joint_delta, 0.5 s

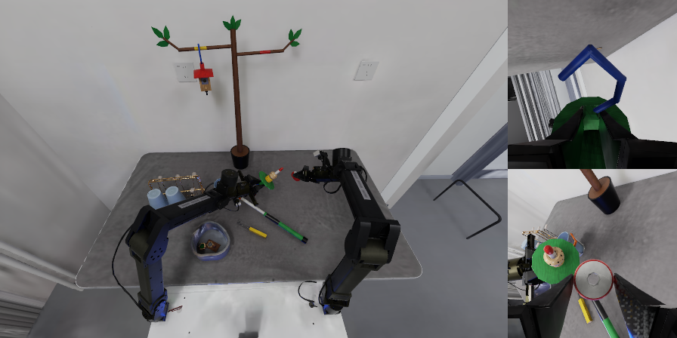R joints -9 93 85 -46 -50 -4, 413 -234 252, 45 70 -55, 37 -71 -60, 46. L joints -36 108 76 11 21 -156, 414 -82 205, 47 -81 -36, 88 41 24, 16. Camera -125 -22 880, 68 -3 -73, -4 -100 1

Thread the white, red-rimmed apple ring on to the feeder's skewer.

R499506562438382508454 L500500500500500500484
